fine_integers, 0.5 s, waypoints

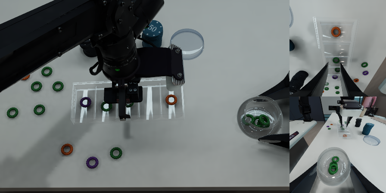R 291 -156 25, 1 94 -35, 100 -1 0, 74. L 343 80 38, -1 -1 -100, -100 -2 1, 30. Camera 5 3 685, 45 6 -89, 0 -100 -7
29116,-15598,2487,-14736,-14673,-10210,7359,34280,8004,3786,22367,-21816,60,3046

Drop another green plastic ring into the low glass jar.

29116,-15597,2489,-14720,-14662,-10227,3270,33949,8395,1347,22417,-21911,-110,3064
